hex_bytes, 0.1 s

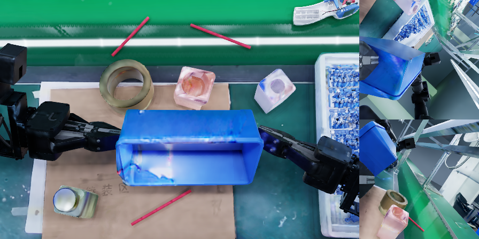R 101 660 135, -89 13 44, 34 83 44, 0. L -130 644 132, 99 4 -14, -7 -69 -72, 0. Camera 844, -4 97 24, 100 4 0

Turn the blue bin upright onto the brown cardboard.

7CD8328247277D5973FFF7DD7B87DE8AD807660FFF
